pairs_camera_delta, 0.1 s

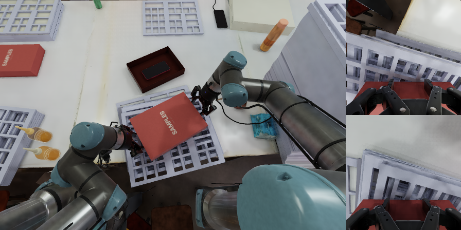R 116 -30 783, -33 52 79, 52 80 -31, 71. L -158 120 708, 25 21 94, -53 -79 32, 68. Camera 804, 4 -38 -93

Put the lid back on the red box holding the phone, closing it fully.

R: position x=-3 y=+3 z=+0 rotation rx=-0.1 ry=+0.0 rz=+0.0 grip=-1 | L: position x=+3 y=-2 z=+1 grip=+1
